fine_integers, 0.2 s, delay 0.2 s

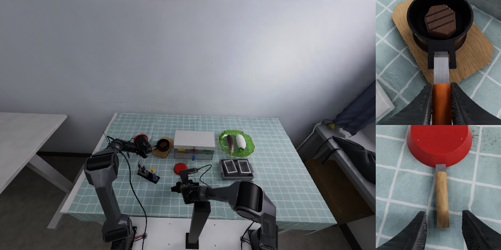R 241 48 30, 53 11 -84, 22 -98 1, 35. L 443 281 56, 40 -53 -75, -79 -61 0, 17. Camera -110 38 865, 70 0 -71, 2 -100 2
24107,4795,2962,-29478,-3270,-8637,3535,44297,28082,5630,24022,-11784,9100,1680

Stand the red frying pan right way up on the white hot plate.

25023,5116,1632,-29432,-3242,-8662,3648,44200,28197,4568,24031,-11755,9058,143
